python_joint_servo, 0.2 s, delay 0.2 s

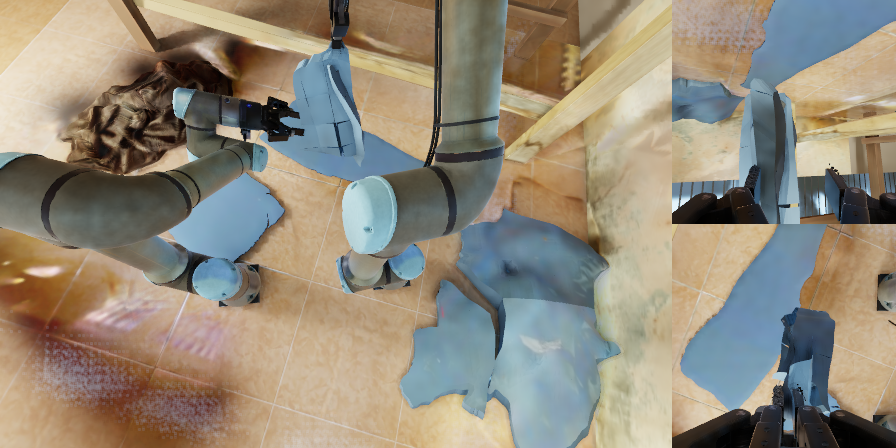R joints 97 -85 46 -52 -90 -82, 431 -91 574, 0 0 -100, -100 1 0, 9. L joints 70 -84 126 -179 -155 41, 421 7 329, -1 -95 -30, 100 -1 0, 56. Camera -113 -10 980, 30 -8 -95, -11 -99 5
right.servo_j([1.686, -1.478, 0.809, -0.912, -1.573, -1.435])
right.gripper.move(0.009)
left.servo_j([1.224, -1.459, 2.194, -3.133, -2.700, 0.709])
left.gripper.move(0.056)

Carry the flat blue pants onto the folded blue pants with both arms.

right.gripper.move(0.000)
left.servo_j([1.224, -1.457, 2.195, -3.134, -2.700, 0.709])
left.gripper.move(0.000)
